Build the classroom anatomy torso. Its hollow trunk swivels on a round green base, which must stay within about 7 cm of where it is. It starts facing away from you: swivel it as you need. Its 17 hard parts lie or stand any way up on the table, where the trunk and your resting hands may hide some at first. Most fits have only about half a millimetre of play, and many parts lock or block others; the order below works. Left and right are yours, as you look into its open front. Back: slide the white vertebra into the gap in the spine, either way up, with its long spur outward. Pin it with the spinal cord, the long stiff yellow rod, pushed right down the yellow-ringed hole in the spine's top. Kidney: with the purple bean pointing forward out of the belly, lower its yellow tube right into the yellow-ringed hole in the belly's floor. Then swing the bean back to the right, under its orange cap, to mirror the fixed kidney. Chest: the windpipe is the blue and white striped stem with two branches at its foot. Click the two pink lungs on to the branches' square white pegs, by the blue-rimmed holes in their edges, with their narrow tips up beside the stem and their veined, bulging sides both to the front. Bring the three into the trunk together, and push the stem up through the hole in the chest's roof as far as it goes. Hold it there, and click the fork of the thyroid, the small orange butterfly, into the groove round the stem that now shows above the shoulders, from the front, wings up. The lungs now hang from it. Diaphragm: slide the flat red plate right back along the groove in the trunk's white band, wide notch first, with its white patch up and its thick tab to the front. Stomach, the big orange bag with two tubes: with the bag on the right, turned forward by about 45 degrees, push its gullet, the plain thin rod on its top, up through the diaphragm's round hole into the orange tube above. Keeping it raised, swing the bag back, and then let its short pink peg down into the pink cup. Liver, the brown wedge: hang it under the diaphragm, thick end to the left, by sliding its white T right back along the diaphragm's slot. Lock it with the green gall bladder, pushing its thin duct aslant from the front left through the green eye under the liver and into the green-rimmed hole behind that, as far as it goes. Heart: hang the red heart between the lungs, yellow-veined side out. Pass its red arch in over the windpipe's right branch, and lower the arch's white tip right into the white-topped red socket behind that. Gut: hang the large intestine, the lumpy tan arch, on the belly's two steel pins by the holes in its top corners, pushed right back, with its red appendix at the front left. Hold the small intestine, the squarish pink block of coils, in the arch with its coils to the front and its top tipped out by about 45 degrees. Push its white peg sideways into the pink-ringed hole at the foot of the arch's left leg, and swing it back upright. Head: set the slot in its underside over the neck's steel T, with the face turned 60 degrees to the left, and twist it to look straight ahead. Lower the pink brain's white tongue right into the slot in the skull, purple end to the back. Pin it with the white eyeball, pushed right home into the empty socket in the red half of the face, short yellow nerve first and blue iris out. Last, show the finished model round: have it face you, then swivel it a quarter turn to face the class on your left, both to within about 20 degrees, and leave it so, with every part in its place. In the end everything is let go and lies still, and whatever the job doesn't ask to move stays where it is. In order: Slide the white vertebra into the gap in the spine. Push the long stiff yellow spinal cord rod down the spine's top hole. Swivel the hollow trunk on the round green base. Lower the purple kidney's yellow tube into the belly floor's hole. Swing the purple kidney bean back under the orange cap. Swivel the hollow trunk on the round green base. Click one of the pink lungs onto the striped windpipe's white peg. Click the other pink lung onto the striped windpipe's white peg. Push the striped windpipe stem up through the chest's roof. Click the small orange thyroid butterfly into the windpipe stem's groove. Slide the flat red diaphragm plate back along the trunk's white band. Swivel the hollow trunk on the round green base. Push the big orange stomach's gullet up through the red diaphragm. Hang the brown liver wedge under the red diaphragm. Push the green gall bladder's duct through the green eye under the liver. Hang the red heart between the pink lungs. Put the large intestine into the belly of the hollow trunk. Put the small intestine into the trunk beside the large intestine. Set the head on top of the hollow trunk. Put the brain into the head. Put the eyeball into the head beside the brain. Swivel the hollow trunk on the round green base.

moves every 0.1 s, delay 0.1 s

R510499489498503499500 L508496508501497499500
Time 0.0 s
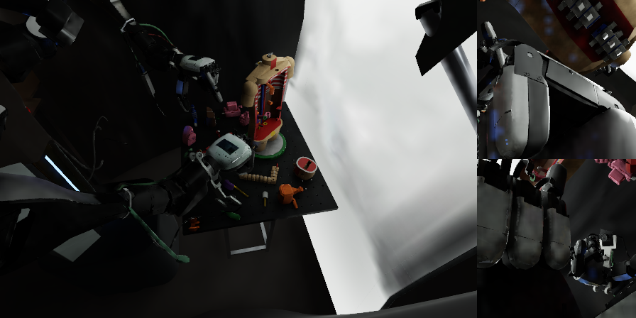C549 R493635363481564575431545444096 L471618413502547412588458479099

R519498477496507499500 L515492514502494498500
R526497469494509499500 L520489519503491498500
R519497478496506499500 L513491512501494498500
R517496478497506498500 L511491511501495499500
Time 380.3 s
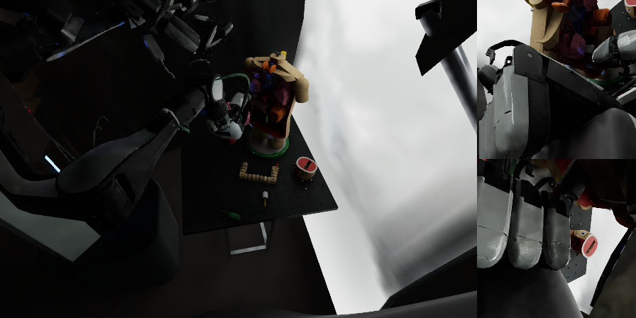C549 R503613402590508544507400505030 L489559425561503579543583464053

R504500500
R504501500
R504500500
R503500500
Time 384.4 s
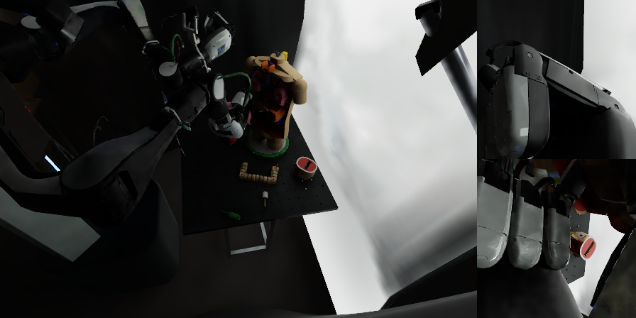C549 R503613403590508544506400505030 L475577462483504598597483517053

L508529499505514490500
L509529498504515492500
L510529496503516494500
L511529496503517496500
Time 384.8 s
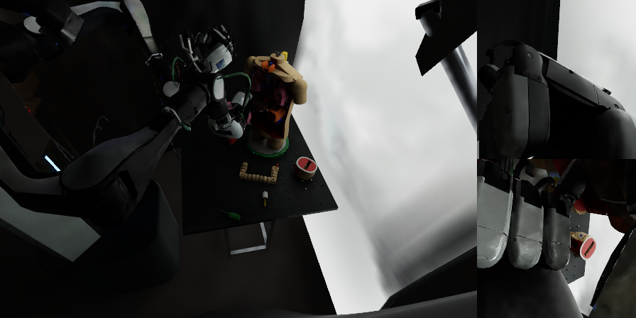C549 R503613403590508544506400505030 L478588462504502600594467497053

L511531494503518498500
L511531493502518499500
L511532491501518501500
L511532489501518502500
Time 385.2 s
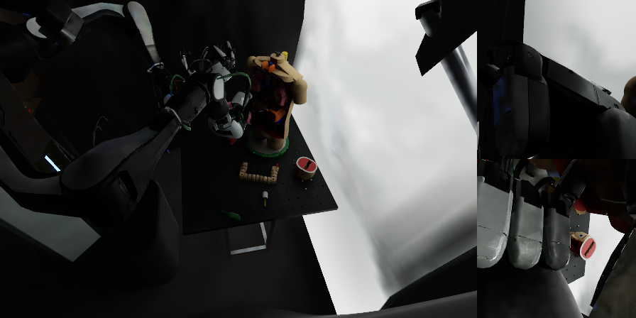C549 R503613403590508544506400505030 L483599460530501596589463473053

L511533487500518504500
L510534486500518505500
L509533486500517506500
L507529487500514506500
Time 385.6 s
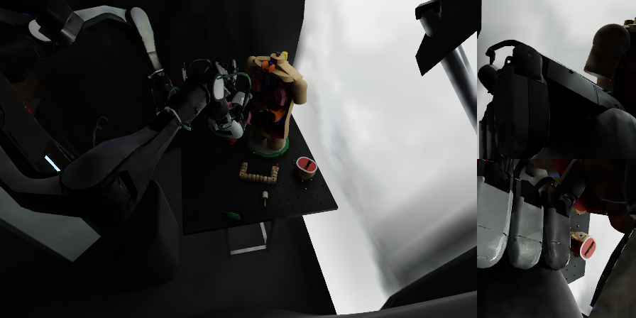C549 R503613403590508544506400505030 L487612455553504585580466451053

L506523489500511505500
L505519490500508504500
L503515491500506504500
L503513492500505503500
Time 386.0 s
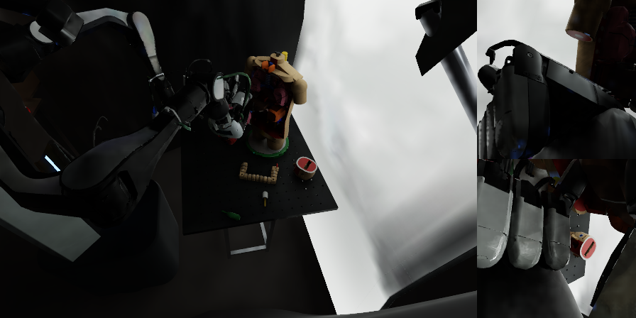C549 R503613403590508544506400505030 L489620451564508576575470441053

L502510494500504503500
L502509495500503502500
L501508496499503502500
L501508495499504502500
